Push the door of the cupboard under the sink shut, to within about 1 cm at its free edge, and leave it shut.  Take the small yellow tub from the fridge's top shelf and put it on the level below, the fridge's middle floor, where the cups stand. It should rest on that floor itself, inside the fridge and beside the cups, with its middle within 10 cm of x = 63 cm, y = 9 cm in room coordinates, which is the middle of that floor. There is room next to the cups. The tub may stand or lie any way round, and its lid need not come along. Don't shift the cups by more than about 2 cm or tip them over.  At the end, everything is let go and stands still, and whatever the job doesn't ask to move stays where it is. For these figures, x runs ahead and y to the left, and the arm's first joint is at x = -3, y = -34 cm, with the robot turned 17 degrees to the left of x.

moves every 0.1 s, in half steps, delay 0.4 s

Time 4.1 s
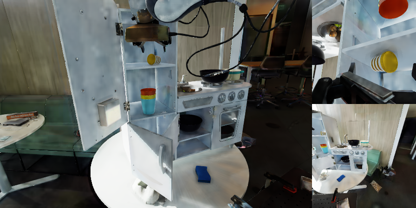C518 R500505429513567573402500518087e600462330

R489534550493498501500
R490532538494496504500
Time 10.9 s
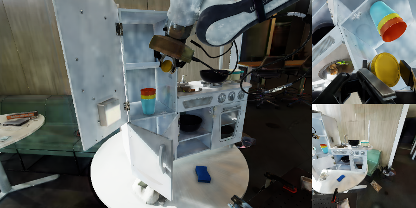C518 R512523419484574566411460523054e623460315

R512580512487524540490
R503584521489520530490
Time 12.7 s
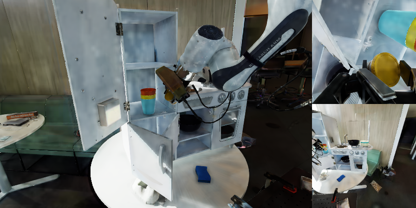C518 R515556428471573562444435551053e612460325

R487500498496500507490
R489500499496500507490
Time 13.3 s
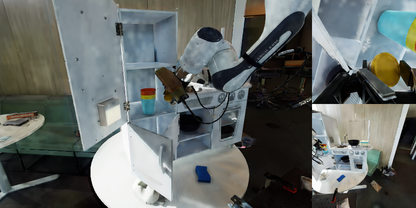C518 R514556428470573562445434552053e611460326

hold
hold
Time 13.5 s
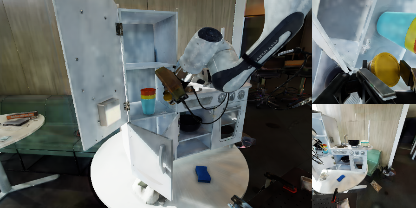C518 R513557428469573561447433552053e611460326

hold
R492510525
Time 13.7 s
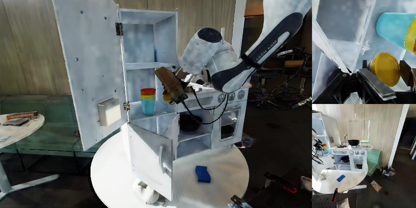C518 R513557428469573561447433553053e610460327

R483520552
R482522556
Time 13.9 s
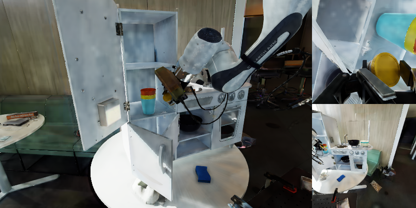C518 R513557428469573561448433553053e610460327

R476532571
R470536579
R474528563
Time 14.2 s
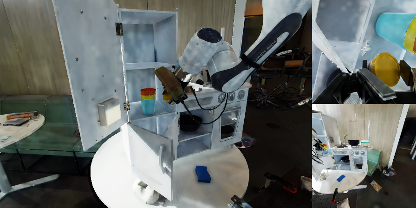C518 R513557429469573561448433553053e610460328

R474526563
R475524565
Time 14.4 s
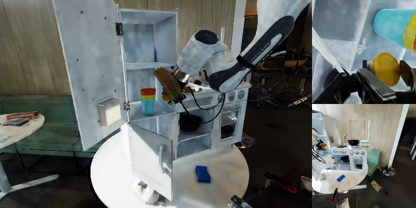C518 R512558434469573561448433554053e608461331

R475522568
R476520566
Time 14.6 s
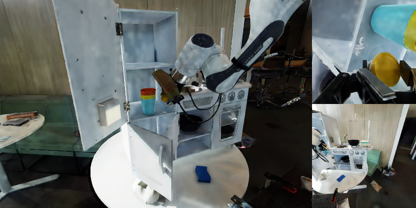C518 R510561438469573561448433554053e605462336

R482516551
R482514542504496497490
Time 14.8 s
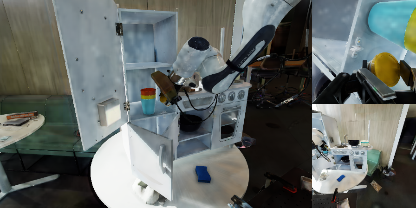C518 R509563443469573560449434554053e603463341

R484512537504494497490
R486508533504494497490
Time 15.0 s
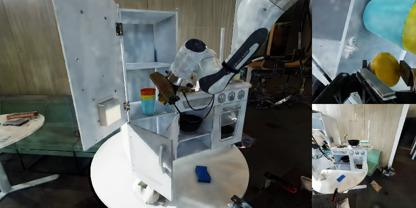C518 R507564447469573560449434555053e601465345

R490508529504494495490
R492508525504494495490
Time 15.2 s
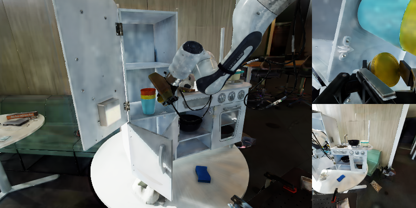C518 R506565451469573560450433555053e600466348

R491508522504494495490
R493506519504494495490
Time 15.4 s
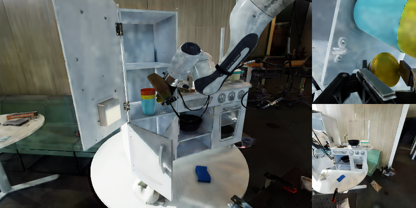C518 R504566453469573560450433555053e599467350

R495506520504494495490
R495508520504494495490
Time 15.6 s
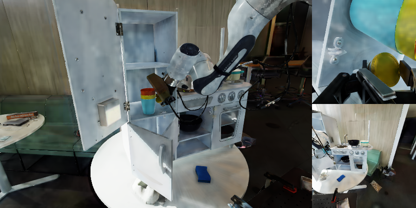C518 R504567454469573560450433555053e598468352

R496506518504494495490
R497504514504494495490
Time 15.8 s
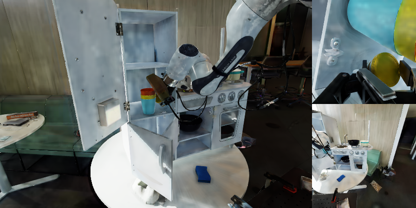C518 R503567456468573560450433555053e597469353

R497502510504494495490
R499502506504494495514
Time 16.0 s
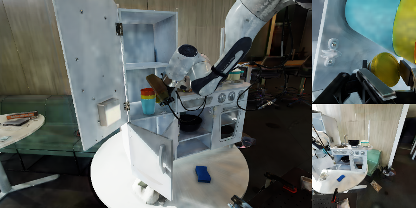C518 R502568457468573560450433555053e597469354

R502500505504494495512
R503500504504494495512
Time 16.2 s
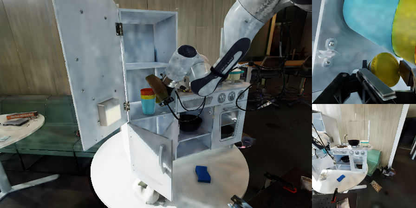C518 R502568457468573560450433555053e597470355

R503500504504494495505
R504502502503496495500
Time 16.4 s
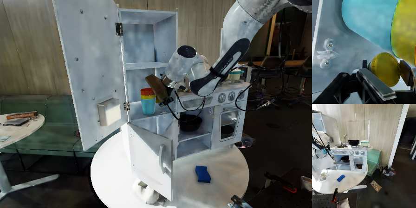C518 R502568458468573560450433555053e596470355

hold
R496502498
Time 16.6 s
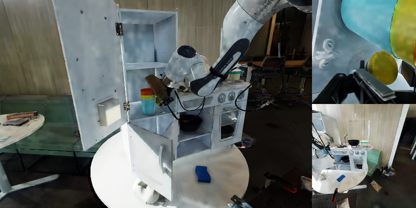C518 R502568458468573560450433555063e596470355

R496502498
R496502498
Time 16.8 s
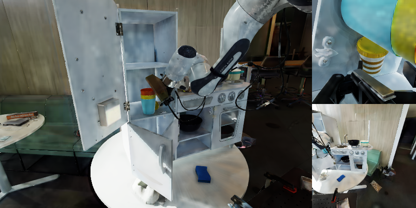C518 R502568459468573561449433554065e596470355

hold
hold
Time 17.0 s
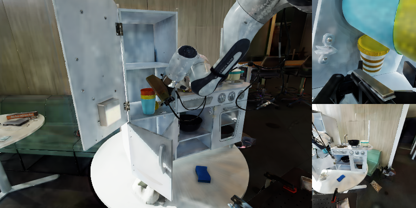C518 R502568459468573561448433553065e596470355

R504502502500502500515
R504502502500502500515
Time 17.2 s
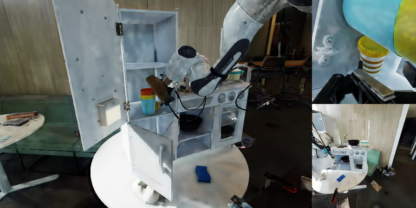C518 R502568458468573561447433552065e596470355

R502500501500502500512
hold
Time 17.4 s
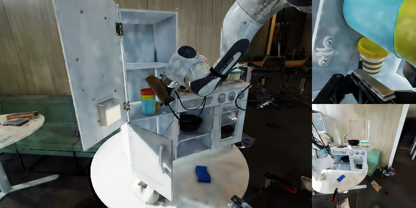C518 R502568458468573561447433552065e596470355

hold
hold
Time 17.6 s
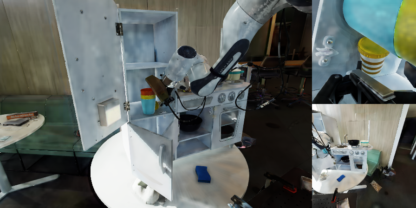C518 R502568458468573561447433552073e596470355

hold
hold
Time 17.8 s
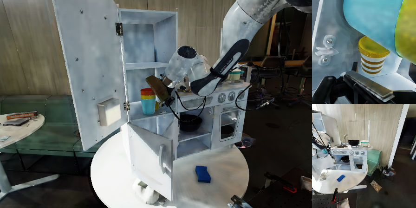C518 R502568459468573561447433552080e596470356

hold
hold
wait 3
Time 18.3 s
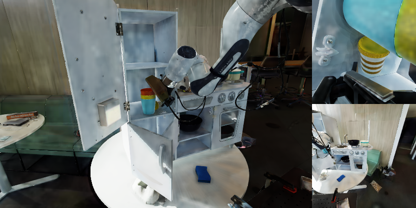C518 R502568459468573561447433552080e596470355

hold
hold
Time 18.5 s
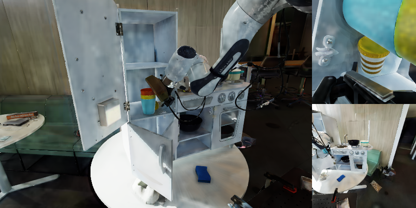C518 R502568459468573561447433553080e596470355

R507492486500500500490
R514484471500500500490
R525476450500500500479
R535470428500500500487
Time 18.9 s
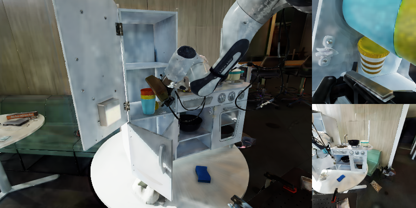C518 R502568459468573561448433553080e596470355

R544468406499500497474
R548466392500498496484
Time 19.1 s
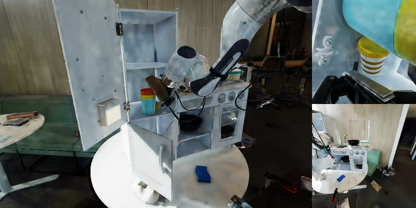C518 R502568459468573561448433553074e596470355

R548472403498498495485
R548478399496498494480
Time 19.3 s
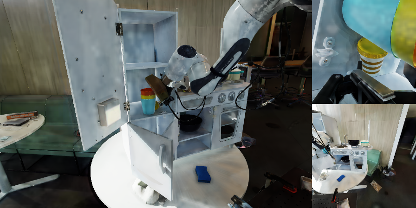C518 R502567457468573561448433553062e597469354

R548484394496496489485
R544490401496494489488
